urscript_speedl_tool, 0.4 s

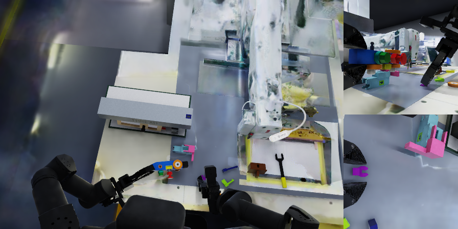R 178 1422 230, -4 86 52, 99 -2 12, 31. L -77 1338 259, 87 0 49, 0 100 0, 26. Camera 1441, 1 93 37, 100 -1 0

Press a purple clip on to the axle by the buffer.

speedl(in_tool([0.001, -0.002, 0.000, 0.00, 0.00, 0.00]), a=5) # right
rq_move(183) # right
speedl(in_tool([0.000, 0.000, 0.000, 0.00, 0.00, 0.00]), a=5) # left
rq_move(255) # left
